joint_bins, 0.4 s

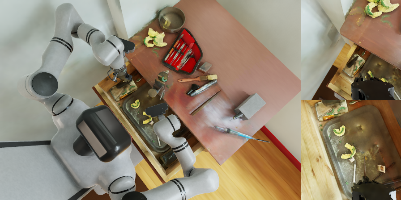R joints 53 97 -131 -105 -120 -98 189, 238 -112 -91, 0 0 -100, 93 -35 0, 4. L joints -57 -74 113 117 94 110 -291, 241 195 31, 1 5 -100, 51 -86 -4, 20. Camera 162 -106 842, 13 16 -98, 77 -64 0

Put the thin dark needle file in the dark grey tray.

118 136 115 139 111 141 129 0 128 128 128 128 128 128 128 84
